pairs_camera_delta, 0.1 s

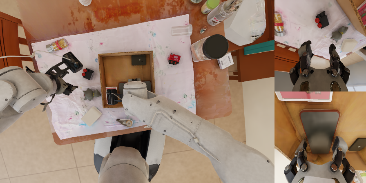R -12 -10 688, -4 -13 99, -7 -99 -13, 89. L -291 -40 592, 3 -15 99, 67 73 9, 56. Camera 706, 0 13 -99

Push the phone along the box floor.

R: position x=+0 y=+3 z=-31 rotation rx=-0.1 ry=+0.0 rz=+0.0 grip=-1 | L: position x=+0 y=+0 z=+0 grip=-1
